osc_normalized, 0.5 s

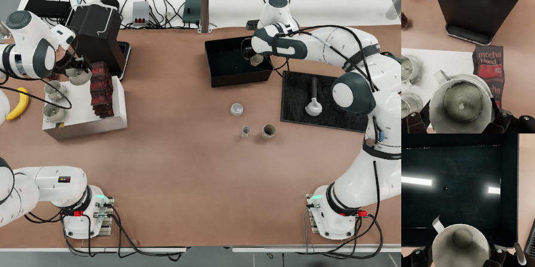R 648 -236 155, 7 5 -100, 15 -99 -4, 70. L 456 523 320, 23 1 -97, 19 -98 3, 76. Camera -191 18 1187, 40 1 -92, 0 -100 -1

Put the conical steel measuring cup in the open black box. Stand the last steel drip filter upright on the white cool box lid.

[0.220, 0.051, -0.003, 0.007, 0.005, -0.014, 0.34, -0.046, 0.280, -0.243, -0.002, -0.006, 0.140, 0.20]
